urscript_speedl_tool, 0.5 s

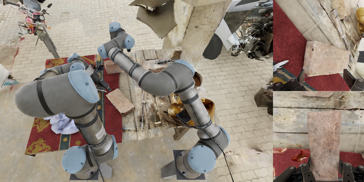R -125 853 816, 1 100 -2, 18 -2 -98, 56. L -198 880 576, 58 78 -22, 60 -60 -53, 88. Camera 990, 1 84 54, 100 -1 0

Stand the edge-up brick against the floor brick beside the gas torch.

speedl(in_tool([0.000, 0.000, -0.052, 0.00, 0.00, 0.00]), a=5) # right
rq_move(207) # right
speedl(in_tool([0.000, 0.000, 0.000, 0.00, 0.00, 0.00]), a=5) # left
rq_move(0) # left
